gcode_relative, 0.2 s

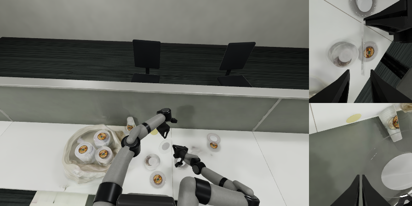R 444 -147 184, 76 53 -38, -38 83 40, 4. L 467 -69 278, -33 -20 -92, -79 -47 39, 28. Camera -101 -22 1197, 69 3 -72, 6 -100 2

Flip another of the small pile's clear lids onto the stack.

T1 G91 G1 X0.0 Y0.0 Z0.0 A0.0 B0.0 C0.0 S0.0
T2 G91 G1 X0.2 Y0.6 Z0.2 A0.6 B0.2 C-0.1 S30.0
